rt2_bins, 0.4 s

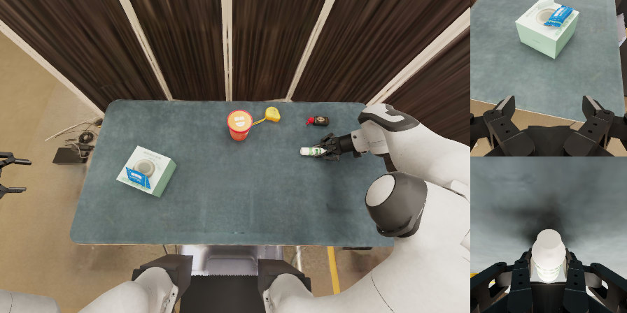R 579 -415 23, -2 70 -71, -100 -2 0, 34. L 358 665 217, 15 -63 -76, -97 -23 0, 85. Camera 228 -37 833, 35 1 -94, 4 -100 1

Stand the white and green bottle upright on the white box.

0 128 128 178 128 129 128 176 128 128 128 128 128 128 0
